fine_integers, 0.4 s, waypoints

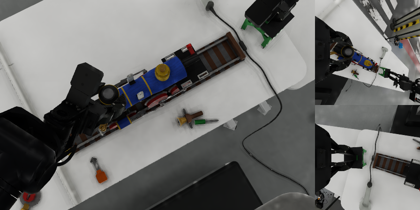R 457 -476 113, 3 -12 -99, 97 25 0, 22. L 462 15 202, 28 -51 -81, -88 -48 0, 49. Camera 216 34 1101, 18 -11 -98, -52 -86 0
45669,-47596,11344,18662,23974,-1180,2199,46221,1542,20153,23463,-13924,7496,4893

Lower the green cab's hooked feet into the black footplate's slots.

45729,-38256,24132,19678,23189,-1303,0,46225,1545,20153,23473,-13908,7486,557
